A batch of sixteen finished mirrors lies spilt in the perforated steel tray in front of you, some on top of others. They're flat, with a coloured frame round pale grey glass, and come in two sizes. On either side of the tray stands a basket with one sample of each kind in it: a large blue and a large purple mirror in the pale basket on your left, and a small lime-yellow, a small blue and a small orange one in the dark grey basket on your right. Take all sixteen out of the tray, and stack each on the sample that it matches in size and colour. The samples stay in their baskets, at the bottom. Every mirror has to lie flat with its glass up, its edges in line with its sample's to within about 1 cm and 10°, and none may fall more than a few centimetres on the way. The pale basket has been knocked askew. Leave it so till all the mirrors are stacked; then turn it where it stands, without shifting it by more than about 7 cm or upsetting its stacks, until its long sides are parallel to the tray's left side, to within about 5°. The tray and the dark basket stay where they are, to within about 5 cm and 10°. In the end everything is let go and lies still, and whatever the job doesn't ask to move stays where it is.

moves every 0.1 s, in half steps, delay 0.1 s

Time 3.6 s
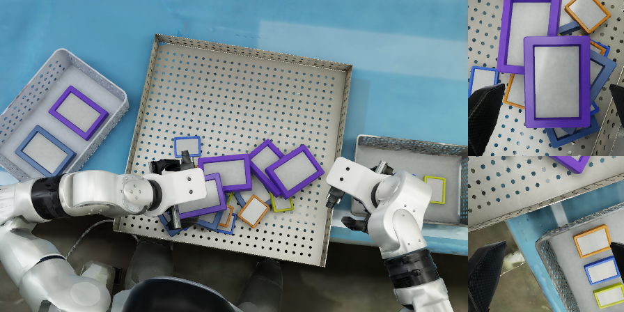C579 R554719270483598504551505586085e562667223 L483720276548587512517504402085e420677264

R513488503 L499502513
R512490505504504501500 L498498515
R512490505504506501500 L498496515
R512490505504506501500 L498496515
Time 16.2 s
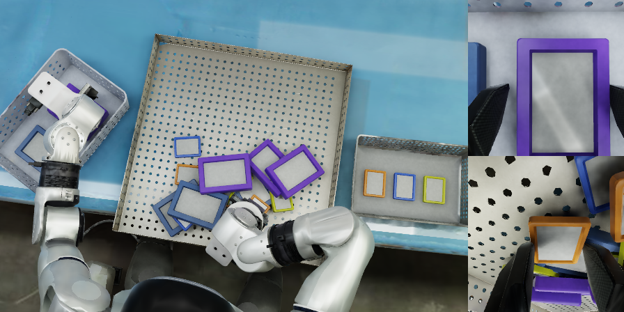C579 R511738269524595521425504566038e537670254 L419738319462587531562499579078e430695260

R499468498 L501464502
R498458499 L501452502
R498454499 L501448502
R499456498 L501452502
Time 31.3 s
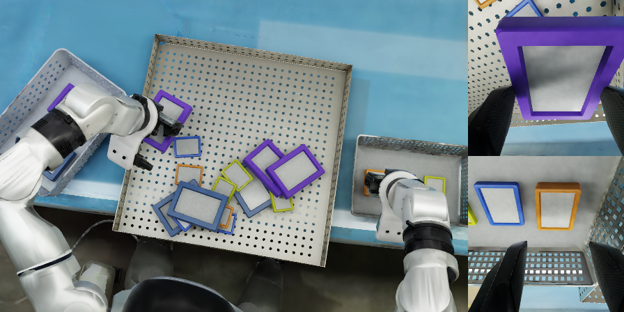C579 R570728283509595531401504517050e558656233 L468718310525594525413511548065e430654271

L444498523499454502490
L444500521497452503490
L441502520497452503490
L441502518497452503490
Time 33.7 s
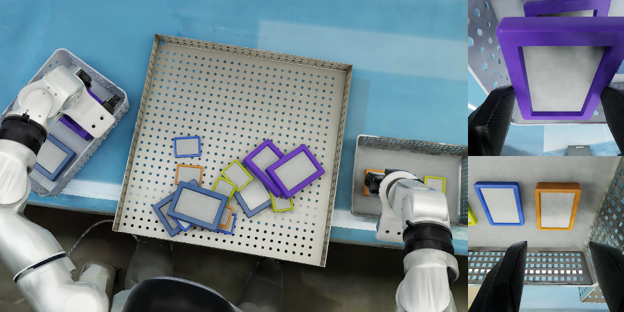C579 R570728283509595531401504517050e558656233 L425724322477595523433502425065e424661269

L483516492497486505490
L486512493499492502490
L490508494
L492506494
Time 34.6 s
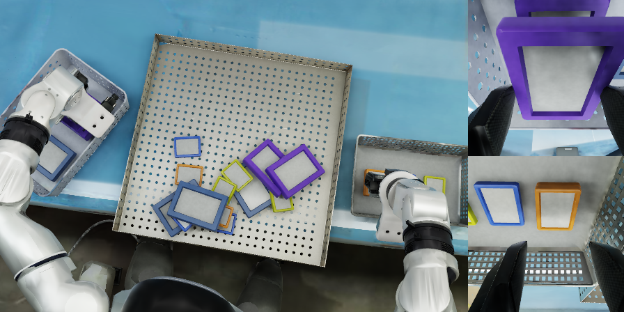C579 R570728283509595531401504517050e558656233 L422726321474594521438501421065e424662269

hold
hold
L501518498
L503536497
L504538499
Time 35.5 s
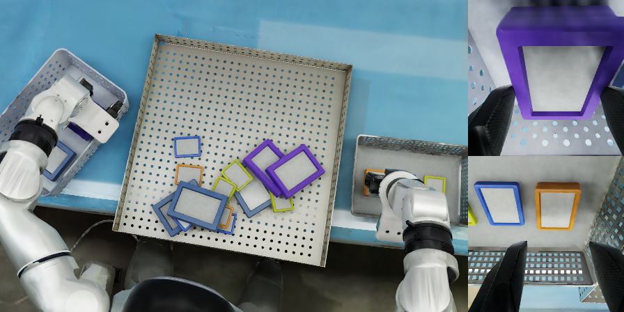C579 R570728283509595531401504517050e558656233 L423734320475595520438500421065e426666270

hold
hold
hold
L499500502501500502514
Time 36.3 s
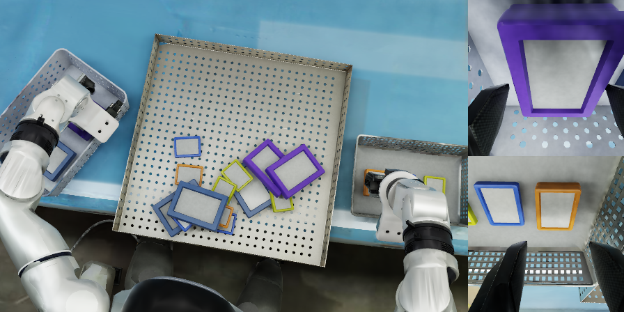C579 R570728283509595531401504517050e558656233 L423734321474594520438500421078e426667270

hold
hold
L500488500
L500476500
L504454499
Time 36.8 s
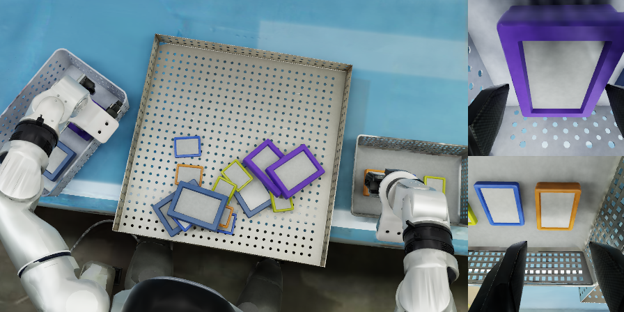C579 R570728283509595531401504517050e558656233 L422733321474594520438500421078e425665270

L510438497499500498500
L531444483494500487500
L552456471489502476500
L568470459485502469500
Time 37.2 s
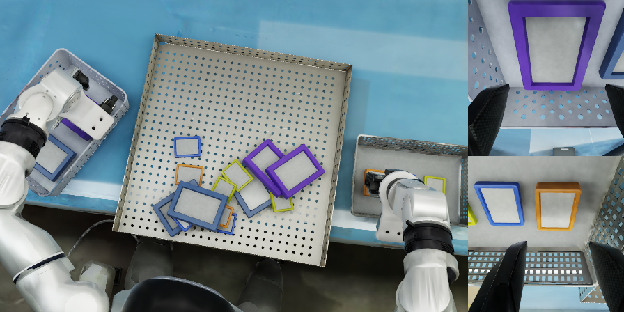C579 R570728283509595531401504517050e558656233 L424723318478596518439501421078e422660268

L575474457485502467500
L579478454485500467500
L579478456485498467500
L579482454485494467500
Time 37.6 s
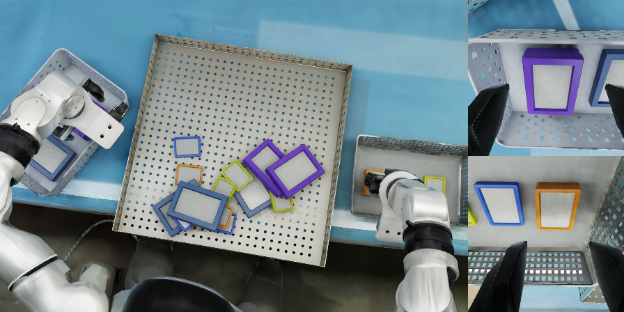C579 R570728283509595531401504517050e558656233 L436720309495600508440503420078e419658265

L579484454485492467500
L579490454485488469505
L579496454484486471505
L577500455484484473505
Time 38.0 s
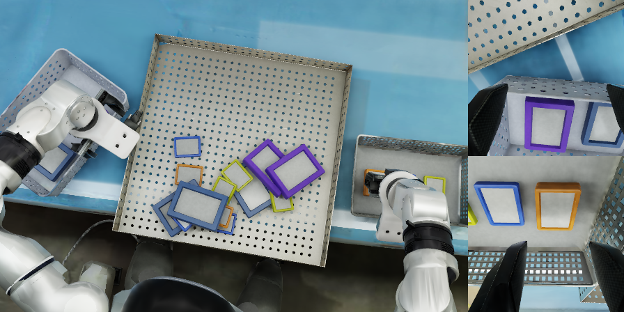C579 R570728283509595531401504517050e558656233 L447719301512599498447505415082e418657264

L577504455483482476500
L575506455485482481500
L575508455486480485500
L572510454487482491500e510518514
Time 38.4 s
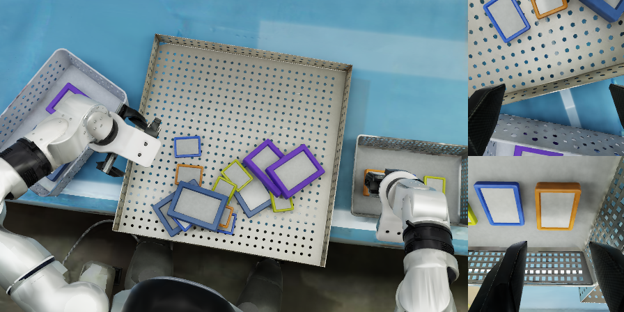C579 R570728283509595531401504517050e558656233 L459721293523597492458502409084e419658264

L572510454488482493500e515520519
L571508456492484500500
L569504457495486505500
L560508453498492515500
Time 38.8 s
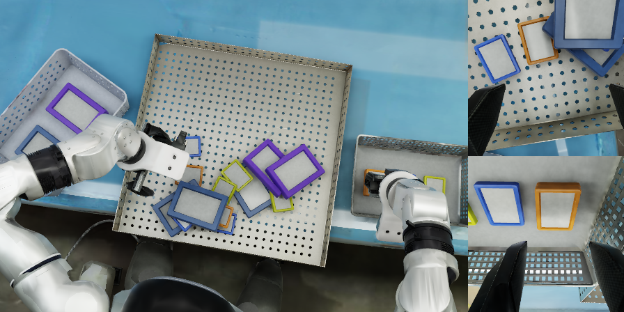C579 R570728283509595531401504517050e558656233 L471724285524596488467496406084e424660268

L549506458501494518500
L537504467501496518500
L526502474503500520500
L521502478505502519500
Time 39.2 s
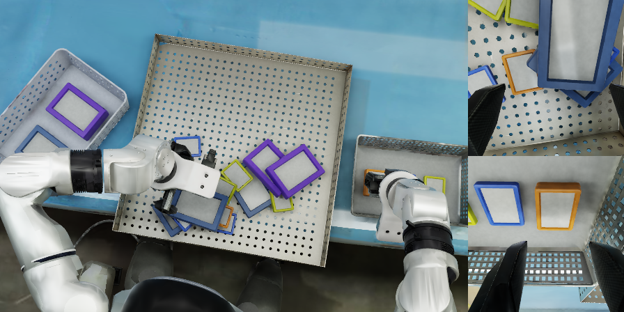C579 R570728283509595531401504517050e558656233 L478726278513598488469492405084e433662274

L518500481505504519500
L514500484504504515500
L512498491503502512500
L511498493505502511500
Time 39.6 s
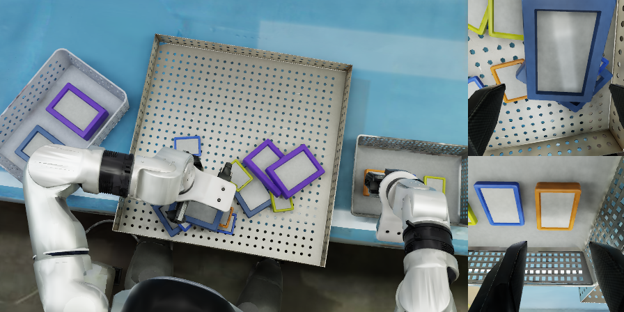C579 R570728283509595531401504517050e558656233 L480727275501599490467491406084e442663276

L514496490506506513500
L513496488506506515500
L512498491504506515500
L509498494503502510500
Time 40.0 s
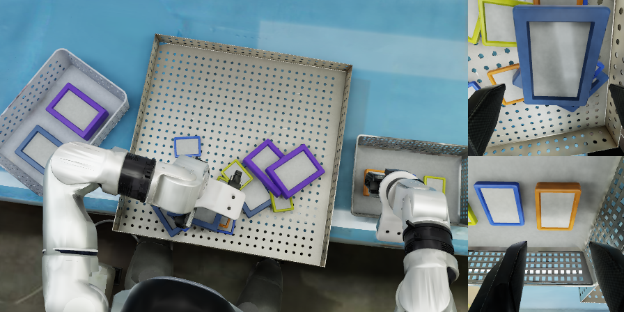C579 R570728283509595531401504517050e558656233 L482727273492599493465491407084e448663277

L504496499e515486500
Le504486501
L503498497
L505500497
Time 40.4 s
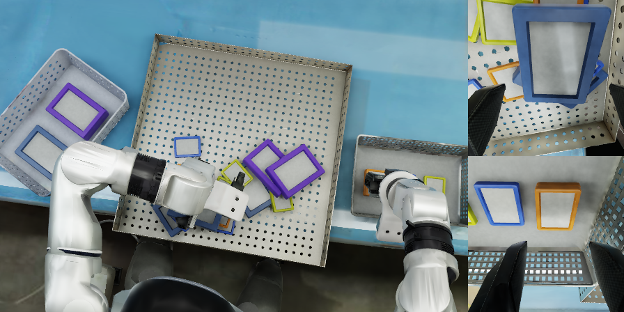C579 R570728283509595531401504517050e558656233 L481727273489599494465490407084e451662277

L506498498
L506498498
L506498498
L504498499
hold
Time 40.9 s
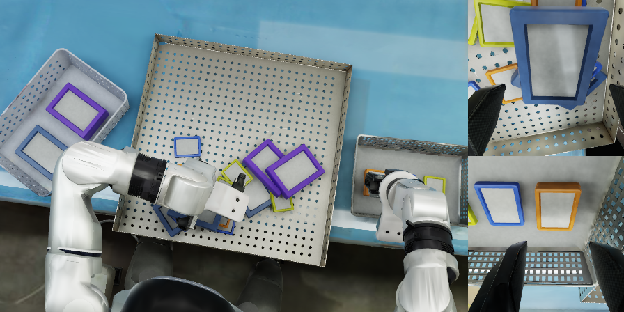C579 R570728283509595531401504517050e558656233 L482727273490599494465490407084e452662277

hold
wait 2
L501516498
L503532495
L501538496
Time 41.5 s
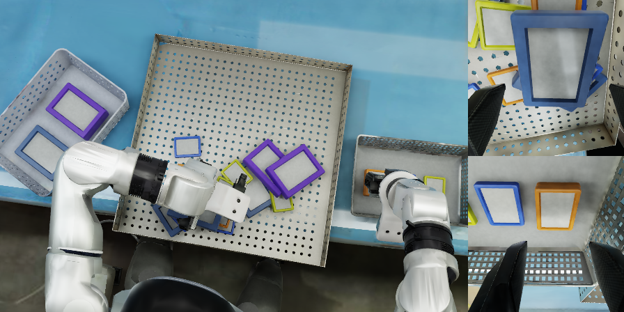C579 R570728283509595531401504517050e558656233 L483729272490599493464490407084e452664277

L500536500
L498526501e506502500
L498520501e506494500
L495512495
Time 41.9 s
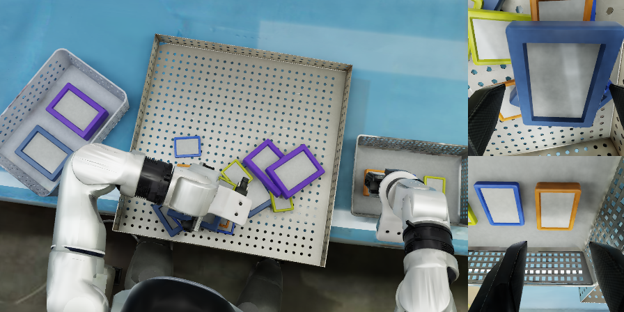C579 R570728283509595531401504517050e558656233 L483733272491599495464492407084e453666277

L495508495
L496504499
L496502499
L496502499501502502467
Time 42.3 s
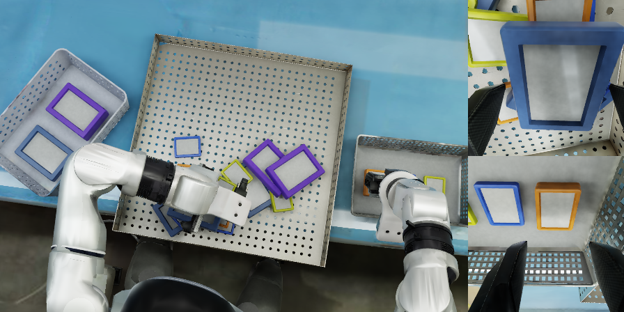C579 R570728283509595531401504517050e558656233 L483734272491599494464491407084e453665277

L496502501501502502467
L498502501501500502481
L498502501500500500487
L499500498500500500487
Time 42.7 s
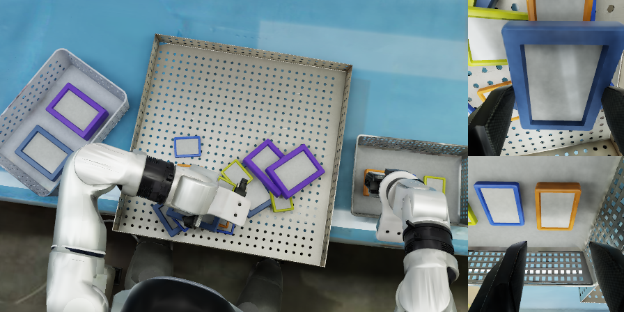C579 R570728283509595531401504517050e558656233 L483734272490599494464491407065e453665277

L499500498500500500487
L499492498
L499486498
L500472500
L501462504
L501458502
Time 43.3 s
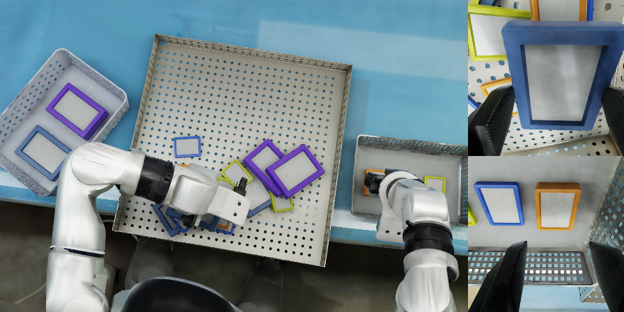C579 R570728283509595531401504517050e558656233 L483730272490599495464492407065e453662277

L500460500e499456496
L499474498e499466498
L499490496
L499500496
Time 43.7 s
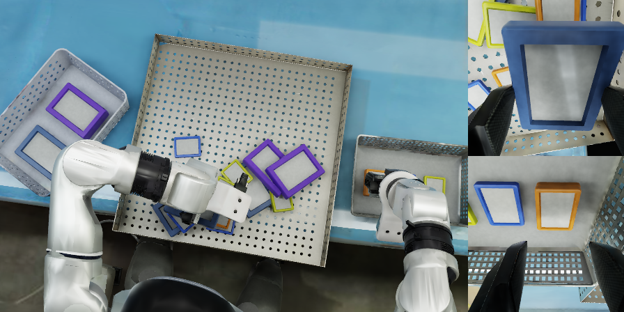C579 R570728283509595531401504517050e558656233 L483725272490599494464491407065e453657277

hold
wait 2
R485482506502494501500 L482494517498500492490
R470462512503490505500 L463490533496500485490
R454448514503484505500 L450488545497504480490
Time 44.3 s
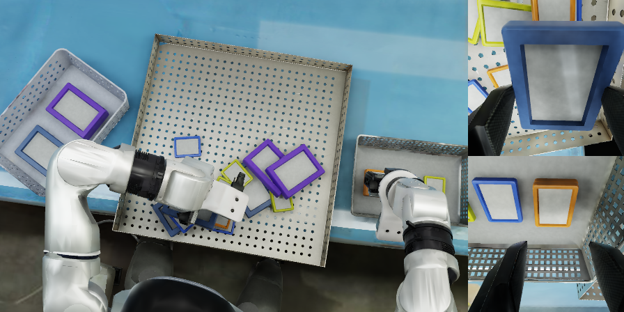C579 R568725284507594533401503514050e558654232 L479724275494600493467491406065e447655276

R447448510503482505500 L448488539497512480490
R439456506503478505500 L446486539499514482490
R433462504503474505500 L444484538500514485490
R424476502503468503500 L443482536501516489490
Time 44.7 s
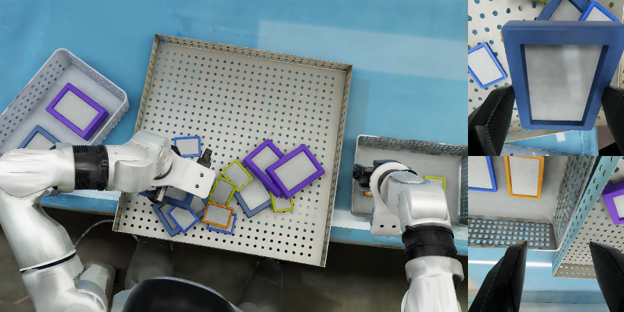C579 R558716286500593537400500502050e557650230 L469722283505599491463494407065e431652271

R419484499504466501500 L440480537502516491490
R418496495504462499505 L437480536505516495490
R417500493506460498505 L435480534507516496490
R419508491505460497500 L432480533508516500490
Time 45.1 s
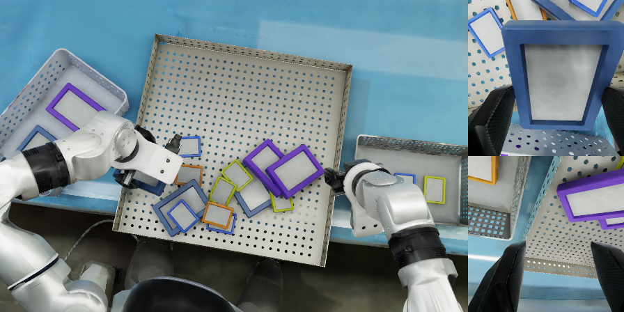C579 R544714285492592537402499481055e557648230 L458718289510599492456497410065e422650265

R416512489505460497500 L430480533509516502490
R416514487505458497500 L427486530508514506490
R419516484505458497500 L427488528508512506490
R420516480505458497500 L424496527508510508490
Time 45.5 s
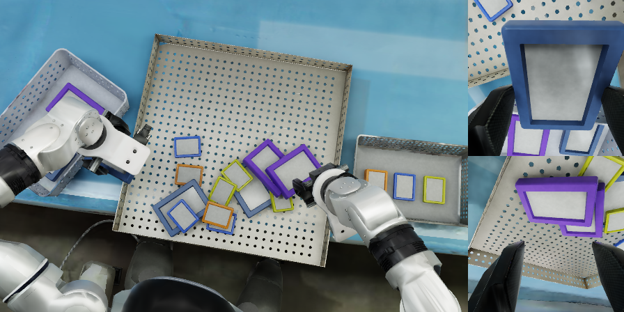C579 R530717282485592536409502458055e556649232 L446714294508600497449502414065e416650260

R422516478505460497500e495518520 L422500525509508510490
R421516476507460496500e494520522 L419504522509506510490
R421512476507458496500 L418506520509506510490
R423510475509458495500 L417512516509506512490
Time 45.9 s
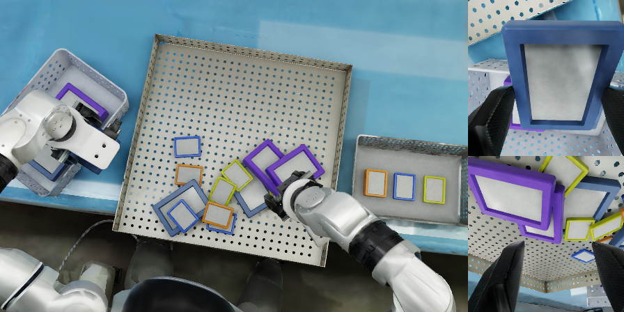C579 R517720278479591535422506437055e555651236 L433714299503600502446504416065e414651257

R424512473509458495500 L419516515509506512490
R423514469509458495500 L421526513510506514490
R425514468509458495500 L424532510508504514490
R451510478506474498500 L447524504505502511490
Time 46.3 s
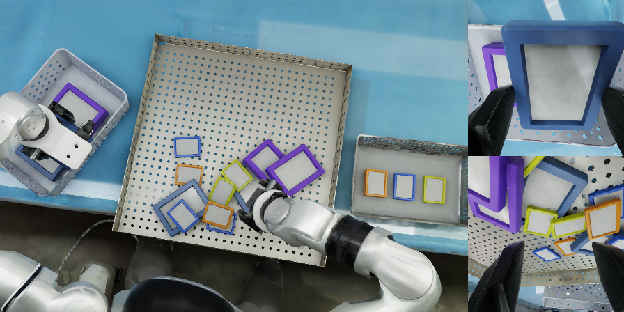C579 R503722273474591533441512420055e551653242 L420718301497600509442505419065e413652256

R460512482506478498500 L455526502502502508490
R462516481506478498500 L462532498502502508490
R459518478506476498500 L457534495502502508490
R471512485506482498500 L468524496502500506490
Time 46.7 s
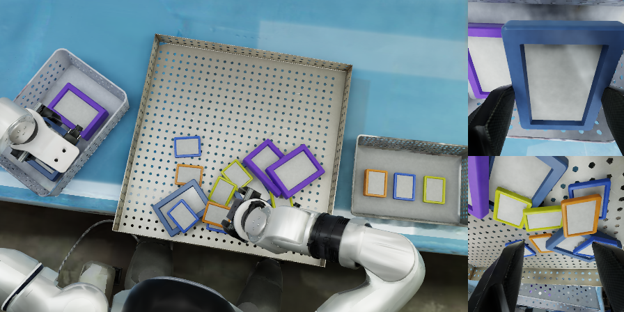C579 R497725270471590532453516413055e547655246 L414722302494599511440505420065e413653256

R478514487504486499500 L474522497502500506490
R482516488503488497500 L478522496
R482516488501490498500 L478522494
R485514492502492499500 L480518493499500504490
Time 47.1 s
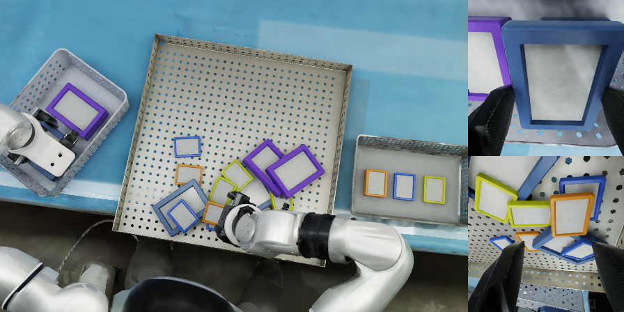C579 R493727268470590532459519411055e545657249 L412726302492599512439505421065e413655257

R487514491502492499500 L480516493
R488514493502492499500 L480518493
R485512492502492499500 L480518493497500505490
R490510494 L481514493
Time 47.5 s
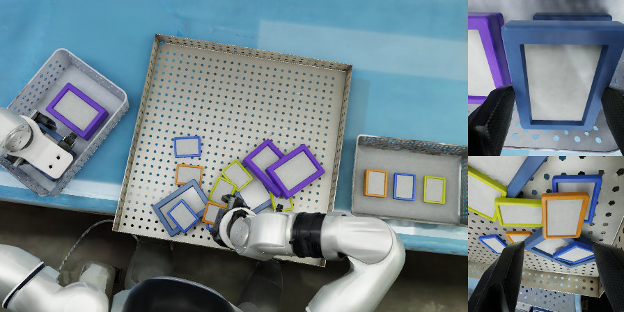C579 R491729267469590532464520409055e543658251 L410728301492599512438505421065e413656257

R495506495 L486508493e494510493
R497502497 L488504493e494508493
R497502495 L492498502
R497502495 L495494505
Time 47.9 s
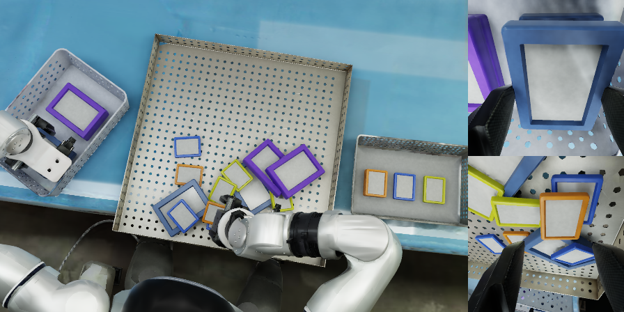C579 R491729267469590532464521409055e543659251 L409729300491599512438504422065e412657257

R497502495 L492500500
R497500497 L493502496
R497500497 L493502496
R497500497 L495502497
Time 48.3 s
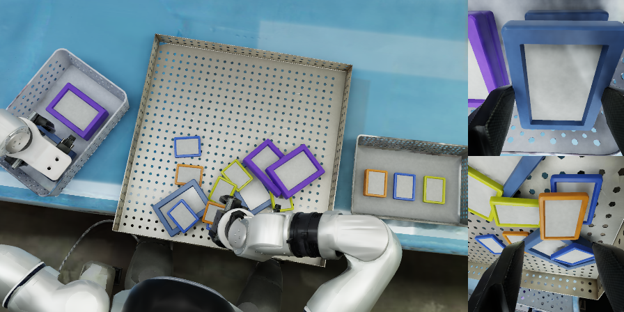C579 R491730267469589532464521409055e543659251 L409729301491599512438504422065e412657257

hold
hold
hold
hold
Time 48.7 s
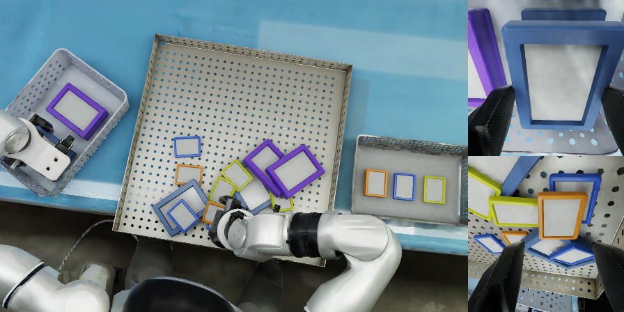C579 R491730267469589532464520409055e542660251 L408729300490599512439503421065e412657257

R494506500505500503500 L499512498
R490514501509500504500 L497526497
R489522505509500504500 L497534497
R492526508509500502500 L496534499
R497524513506500500500 L496526499
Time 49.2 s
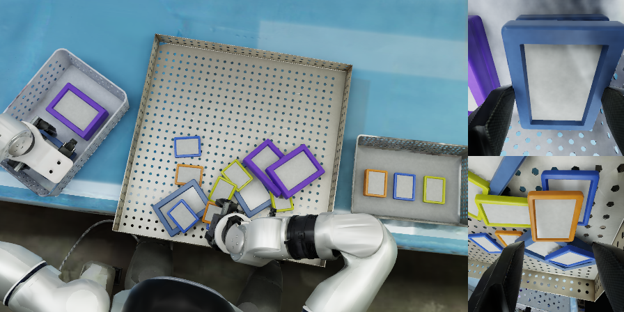C579 R488733266467587535464523410055e542664252 L409734300491599511438503422065e413659258

R502522514 L494520502
R503516512 L494512500
R502514506 L496510499
R501508504 L496506499
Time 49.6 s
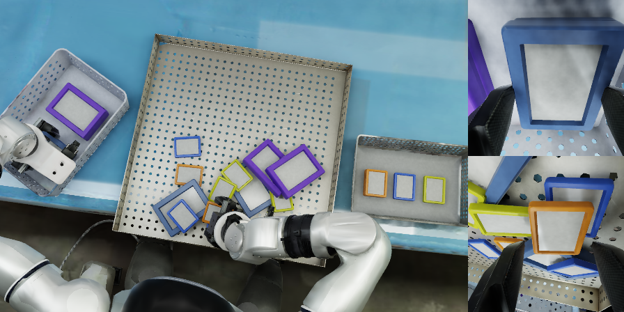C579 R488736268467587537464524410055e541666252 L409737300491599511438504421065e414661259

R502504501 L496504499
L496500499
L497502497
R502500501500500500467 L497502497500498500514
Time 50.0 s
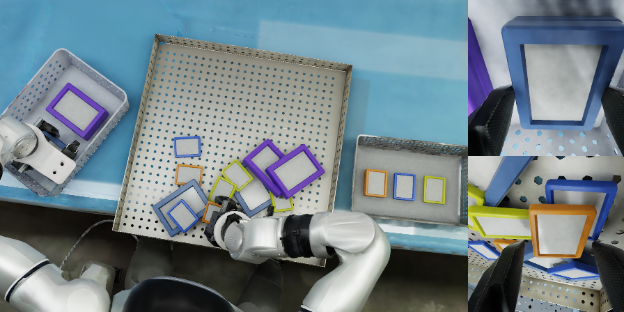C579 R488737268467587537464525410055e541667252 L408737300491599511438503421065e414661260

R502500501500500500467 L498500499500498500514
R502500499500500500481 L499500498500500500510
R502500499500500500485
R502500499500500500485
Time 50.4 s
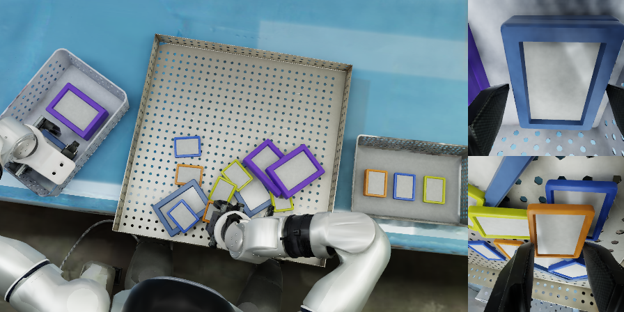C579 R488737268467587537464524410038e541667252 L408738300491599511438503421078e414661259

R500500500500500500485
hold
R502494499 L500490500
R504486499 L500482500
R508472498e504466499 L501466502
